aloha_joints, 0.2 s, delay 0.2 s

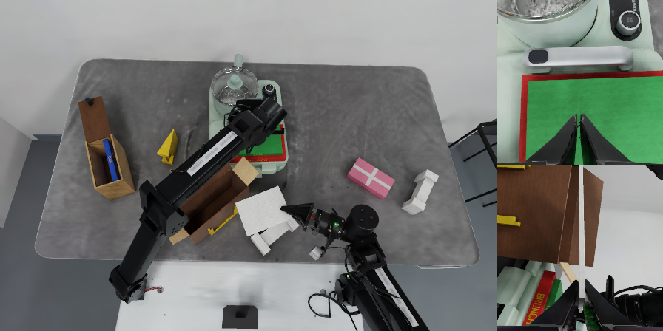R joints 12 40 14 14 -57 -105, 197 -109 200, 35 92 -17, 0 18 98, 3. L joints -45 132 136 -69 -22 -41, 434 -17 176, 52 1 -85, 3 -100 0, 0. Camera 4 11 941, 39 -3 -92, 2 -100 4
[-0.781, 2.308, 2.371, -1.206, -0.383, -0.713, 0.00, 0.218, 0.699, 0.236, 0.251, -0.997, -1.840, 0.04]

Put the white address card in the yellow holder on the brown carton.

[-0.781, 2.308, 2.371, -1.206, -0.383, -0.713, 0.00, 0.470, 0.874, 0.485, 0.248, -0.688, -1.662, 0.00]
